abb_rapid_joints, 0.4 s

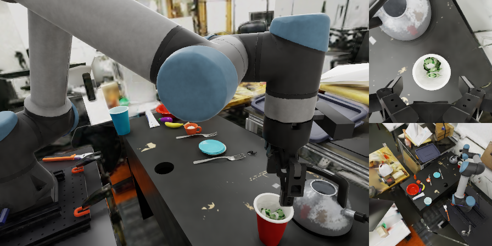R joints -233 -60 89 -119 -90 -17, 506 -442 158, 0 0 -100, -58 -81 0, 85. Camera 206 -642 462, 42 80 -43, 87 -49 -9
MoveAbsJ [-232.7,-59.6,88.6,-119.1,-89.9,-17.2], vmax, fine, tool0;
g_MoveTo 84.9;

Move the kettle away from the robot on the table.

MoveAbsJ [-229.8,-53.4,77.3,-113.9,-89.9,7.0], vmax, fine, tool0;
g_MoveTo 85.0;
